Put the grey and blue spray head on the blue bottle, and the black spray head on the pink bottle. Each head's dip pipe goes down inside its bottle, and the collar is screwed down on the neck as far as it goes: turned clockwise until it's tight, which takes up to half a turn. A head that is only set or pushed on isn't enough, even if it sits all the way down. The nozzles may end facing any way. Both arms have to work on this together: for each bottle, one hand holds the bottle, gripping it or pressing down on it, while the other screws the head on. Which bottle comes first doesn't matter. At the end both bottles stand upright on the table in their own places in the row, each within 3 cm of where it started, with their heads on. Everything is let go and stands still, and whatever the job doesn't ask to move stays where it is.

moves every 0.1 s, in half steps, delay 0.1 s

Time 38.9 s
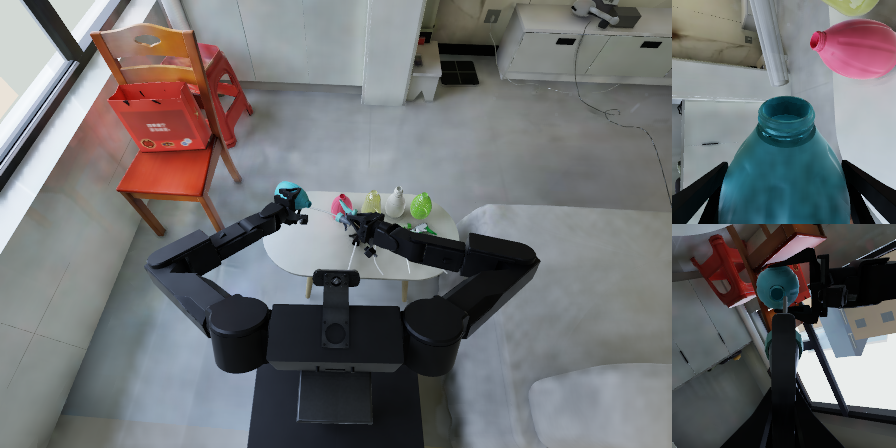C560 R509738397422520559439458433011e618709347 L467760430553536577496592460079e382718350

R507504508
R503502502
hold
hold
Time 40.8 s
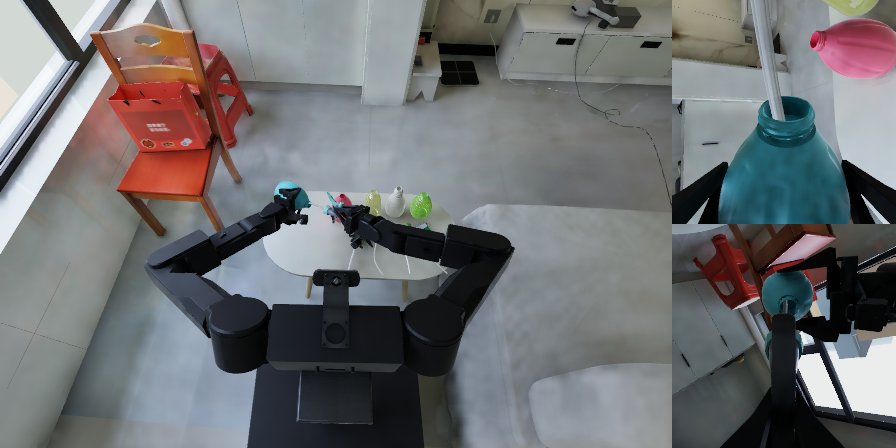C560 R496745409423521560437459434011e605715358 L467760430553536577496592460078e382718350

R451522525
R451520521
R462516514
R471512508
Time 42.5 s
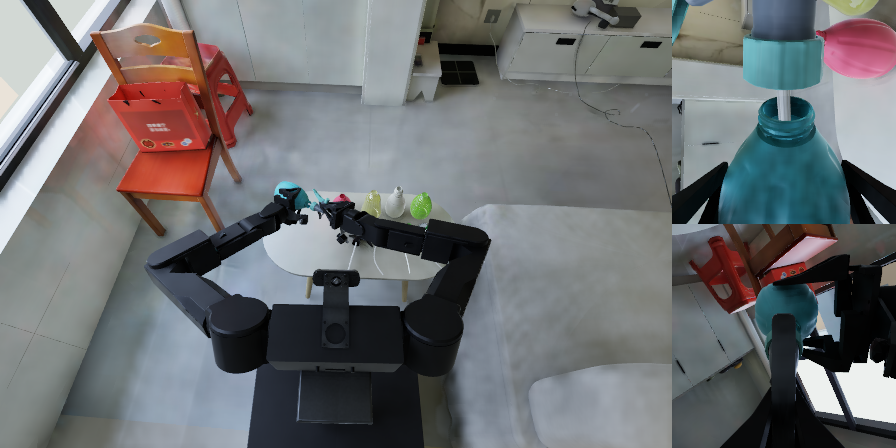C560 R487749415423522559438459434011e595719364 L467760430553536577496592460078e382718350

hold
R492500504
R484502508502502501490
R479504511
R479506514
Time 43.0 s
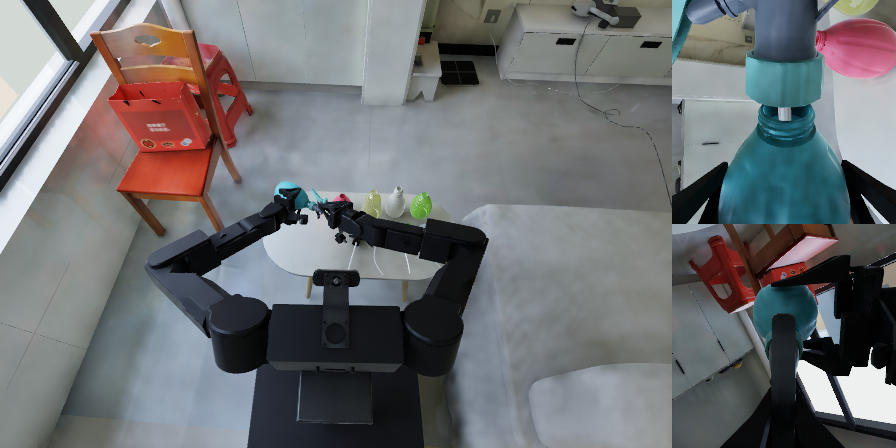C560 R484749415422521559438459434011e593719365 L467760430553536577496592460078e382718350

R483506519
R480506520
R486504515
R492502514 L508498499
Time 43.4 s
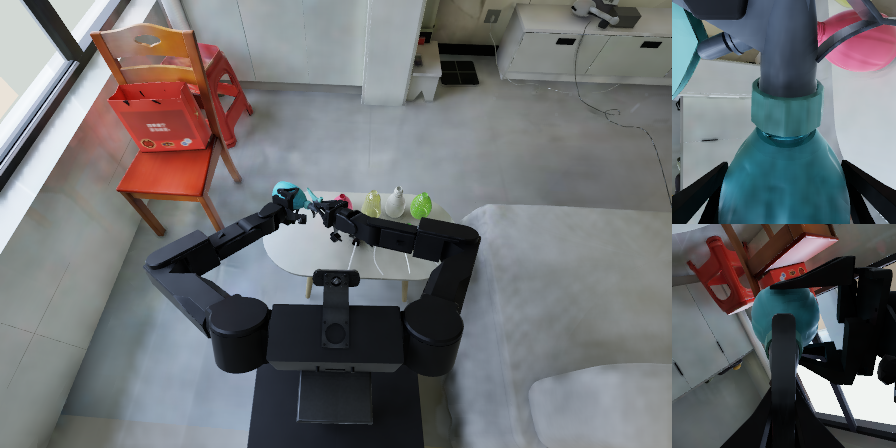C560 R480751418422522559438459434011e589721367 L464761431551537578495591460078e381717350

R500502513492502504490 L512498497
R503502512484504511490 L514496495
R507506513464512528490 L514496495
R509510514447518540490 L514496495
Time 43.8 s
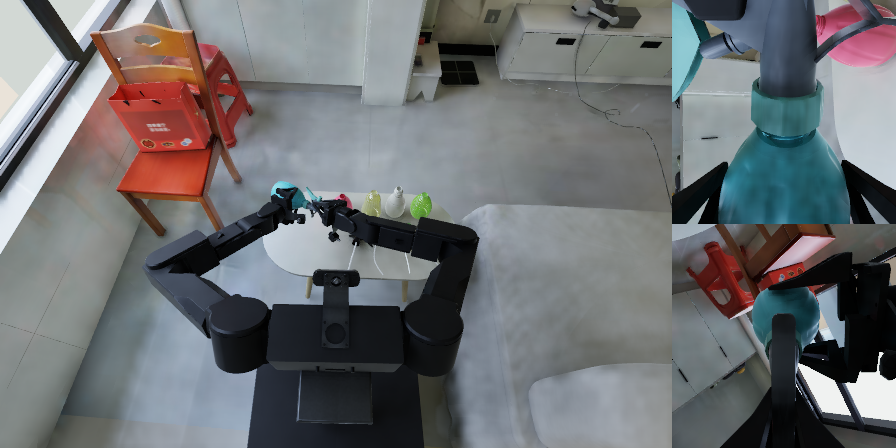C560 R480751419422522559441444442011e589724365 L463761431551537578496591459078e381717349

R510512513444518543490 L514496495
R509512512443518545490 L514496495
R507514510446516542490 L514496495
R506514509450516540490 L511498496
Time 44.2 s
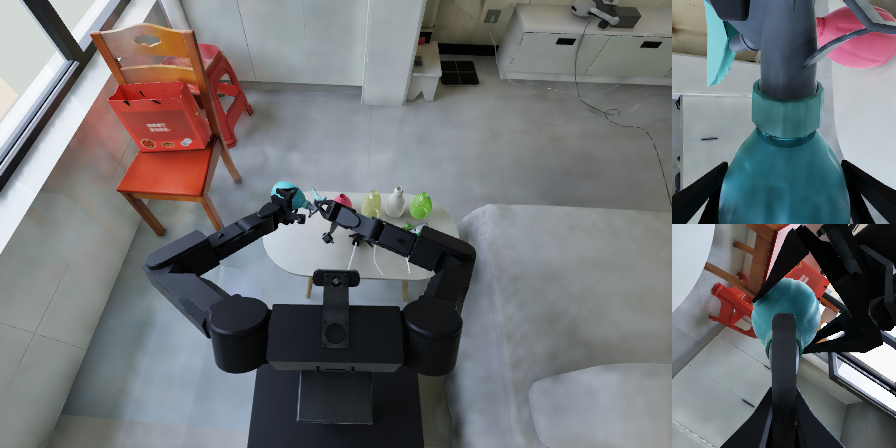C560 R482753419422522559460411479011e590734360 L464761431551537578496591460078e381717349

R504512508457514533490 L511498496
R501512506464512528490 L511498496
R501510506465510526490 L511498496
R499512504465510526490 L510498497
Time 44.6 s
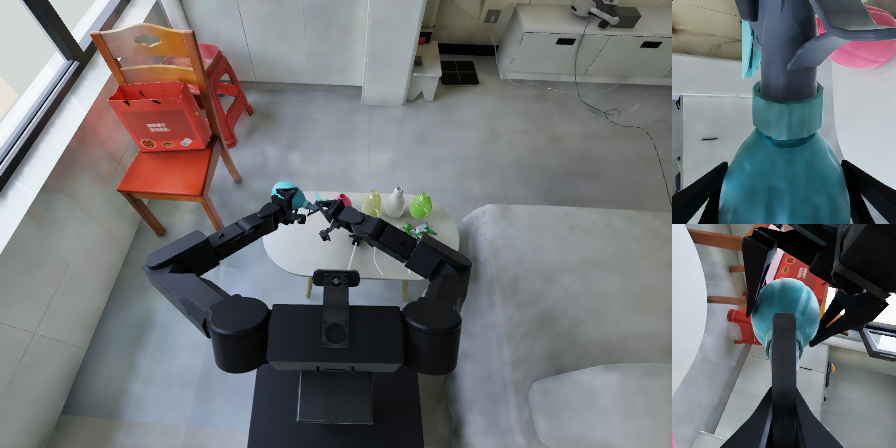C560 R482755420421521558478403506011e589741355 L464761431551537578496591460078e381717349

R499512504463510525490 L510498497
R499512502462512527490 L510498497
R498510503465512526490 L510498497
R497512500465510526490 L510498497
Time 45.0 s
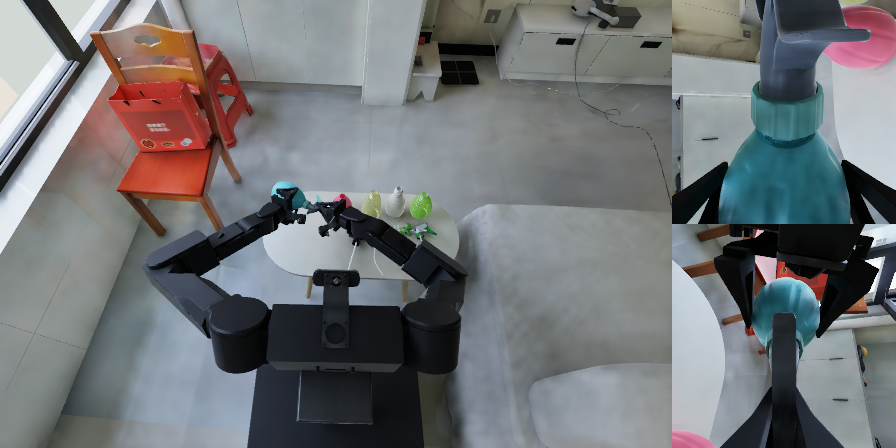C560 R483756419422521558501406535011e587748351 L464761431551537578496591460078e381717349

R497510500465510526490 L507500498
R496510499465510526490 L507500498
R496510499464510528490 L504500498
R495510496464510528490
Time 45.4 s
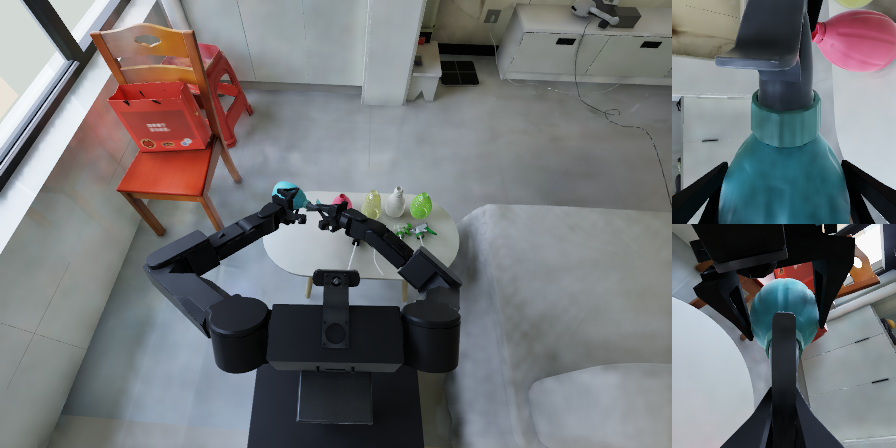C560 R482758419421521558521421557011e584754346 L465761431552536577496591460078e381717350

R494510495465510526490
R494508495465510526490
R492508497465510526490
R492508497464510528490
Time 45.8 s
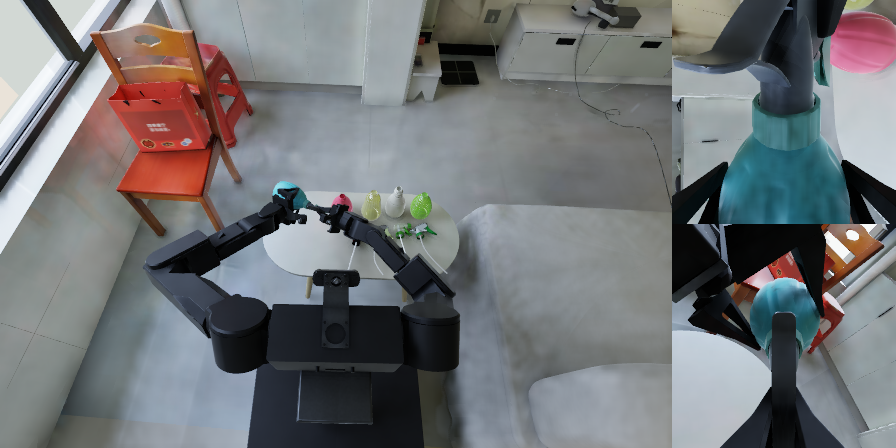C560 R482759418422521559539443572011e580760341 L465761431552536577496591460078e381717350

R492506497464510528490
R491506496467510527490
R491504496467510527490
R491504496464510528490
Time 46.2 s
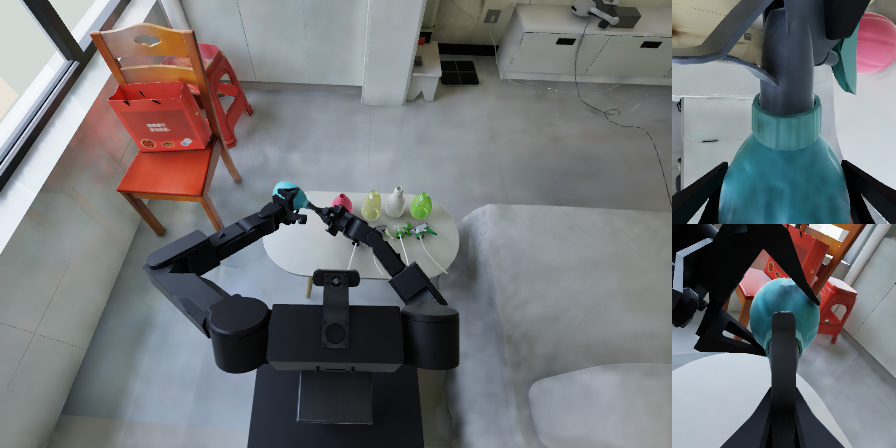C560 R481760416422520559553472580011e574765336 L465761431552536577496591460078e381717350

R492502497464510528490
R492502497464510528490
R491500496465510529490
R491500496467510527490
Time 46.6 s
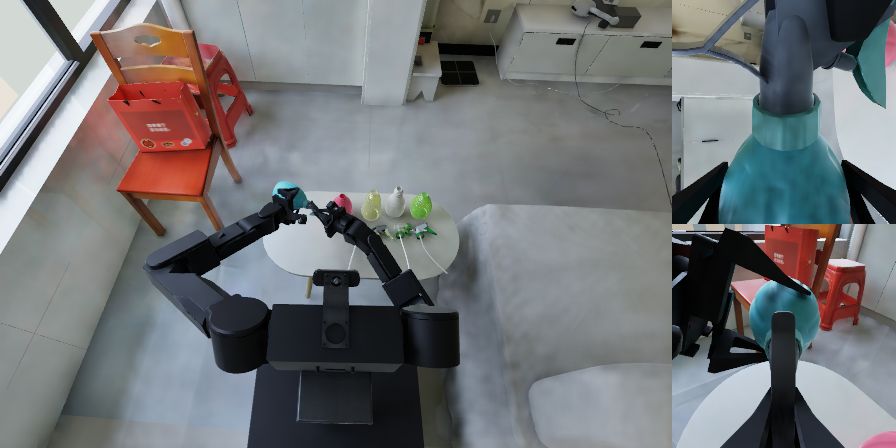C560 R480760415422520559561504579011e568770331 L465761431552536577496591460078e381717350

R491498496465510526490
R492496494464510528490
R492494494465510529490 L504500498
R492494494467510527490 L504498498
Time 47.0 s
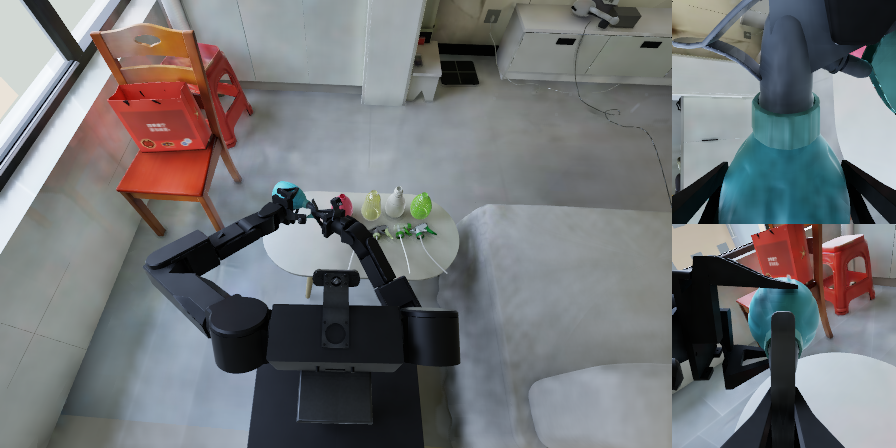C560 R479760414422520559562536570011e560774325 L465761431551537578496591460078e381717350

R492492494467510527490 L504498498
R500500500500500500490 L504496498
R500500500500500500490 L504496498
R502504501492500504490 L503498500501500498487
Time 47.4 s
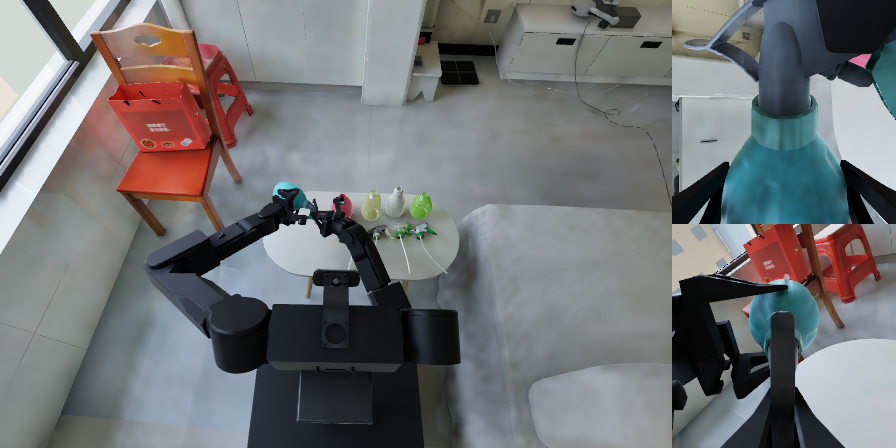C560 R479761414422521560561547563011e555776322 L465762430552537577495591459077e381717350

R502502504 L501496498501500498487
L500496500501500498487
hold
R500500503497500500534
R500500503497500500534
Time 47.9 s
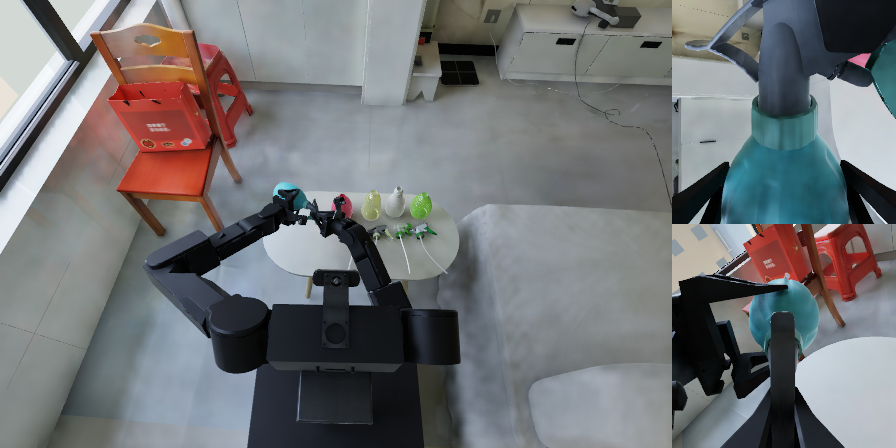C560 R479761414422521559561548563014e556776322 L465761430552537577495591459077e381717350

R499498504500500500526
R498496503500500500507 L478512509499494504490
R522492484 L476512509499494504490
R545484467e543504473 L482508507
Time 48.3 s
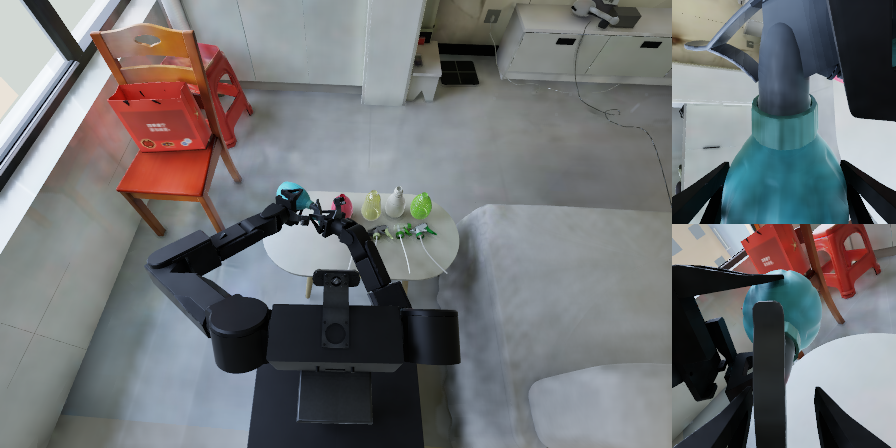C560 R479762413422523559561549562043e556776321 L469760429555535576496592460077e382718350

R567482455501508496500e555508454 L491510508494496495490
R583496450500512487500 L496512509490496487490
R572514455493522482500 L499518517480492467490
R573534470486534472500 L507532520469490451490
